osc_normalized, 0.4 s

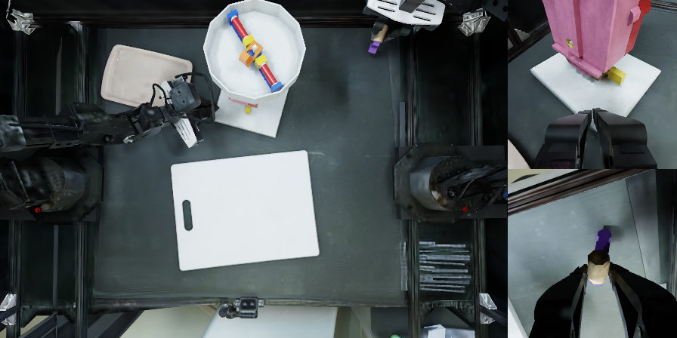R 351 -314 85, 2 0 -100, -26 -97 0, 19. L 190 85 48, 37 -73 -58, -89 -45 1, 0. Camera 15 -8 701, 3 -1 -100, 0 -100 1

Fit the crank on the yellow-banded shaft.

[-0.019, 0.098, 0.011, 0.026, -0.184, 0.409, 1.00, 0.000, 0.000, 0.000, 0.000, 0.000, 0.000, 1.00]
